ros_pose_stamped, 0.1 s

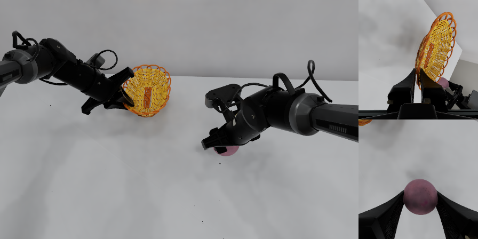R 378 -97 90, 29 16 -94, 46 -89 -1, 57. L 467 154 106, 21 -55 -81, 30 -75 59, 8. Camera 16 -6 636, 61 4 -79, 6 -100 0
right_pose: {position: {x: 0.3782, y: -0.0971, z: 0.0901}, orientation: {x: -0.958, y: -0.231, z: -0.162, w: 0.045}}
right_gripper: {position: 0.0567}
left_pose: {position: {x: 0.4668, y: 0.1537, z: 0.1055}, orientation: {x: 0.935, y: 0.177, z: 0.055, w: 0.303}}
left_gripper: {position: 0.0081}

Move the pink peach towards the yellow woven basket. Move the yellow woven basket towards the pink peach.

right_pose: {position: {x: 0.3527, y: -0.0653, z: 0.0832}, orientation: {x: -0.944, y: -0.280, z: -0.168, w: 0.051}}
right_gripper: {position: 0.0449}
left_pose: {position: {x: 0.4658, y: 0.1197, z: 0.0919}, orientation: {x: 0.940, y: 0.151, z: 0.046, w: 0.304}}
left_gripper: {position: 0.0000}
